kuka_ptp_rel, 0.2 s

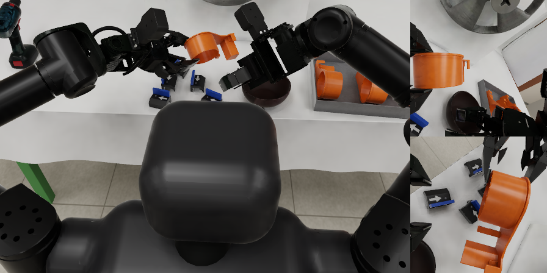R joints -93 -41 73 -96 -120 65 -25, 509 -41 98, 40 56 -73, 73 -68 -12, 51. L joints -86 59 -77 -114 56 26 -13, 560 62 151, 58 -75 -33, -77 -36 -52, 47. Camera -216 -22 685, 68 5 -74, 5 -100 -2

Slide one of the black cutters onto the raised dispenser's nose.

R: PTP_REL {A1 1.78, A2 -0.73, A3 -0.36, A4 -2.43, A5 5.03, A6 -0.49, A7 3.90}
R: GRIP(50.0)
L: PTP_REL {A1 1.78, A2 2.30, A3 0.74, A4 -1.59, A5 3.04, A6 -0.82, A7 3.06}
L: GRIP(0.7)
